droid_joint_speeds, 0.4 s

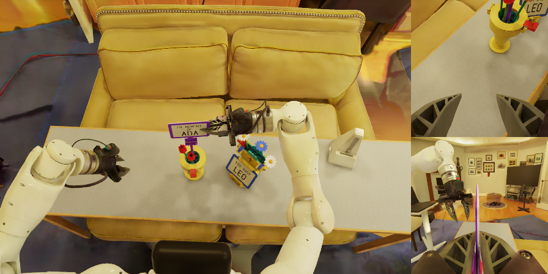R joints -32 -60 55 -58 40 13 88, 499 -6 570, -11 99 -10, 99 11 -1, 3. L joints 6 3 -15 -113 -46 54 -57, 398 278 468, 32 -39 -87, -77 -64 0, 44. Camera 12 -34 1450, 46 2 -89, 4 -100 -1

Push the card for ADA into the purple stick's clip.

[-0.04, -0.01, -0.01, 0.03, -0.01, -0.07, 0.00, 1.00, 0.00, 0.00, 0.00, 0.00, 0.00, 0.00, 0.00, 0.48]
